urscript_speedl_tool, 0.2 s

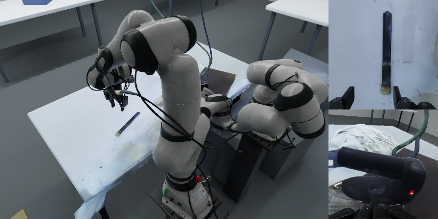R 198 876 1095, 5 39 92, 98 -20 3, 0. L -248 805 894, 0 100 0, 87 0 -50, 60. Camera 950, 0 68 74, 100 0 0

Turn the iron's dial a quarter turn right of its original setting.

speedl(in_tool([0.011, -0.002, -0.074, 0.00, 0.00, -0.01]), a=5) # right
rq_move(254) # right
speedl(in_tool([0.000, 0.000, 0.000, 0.00, 0.00, 0.00]), a=5) # left
rq_move(84) # left
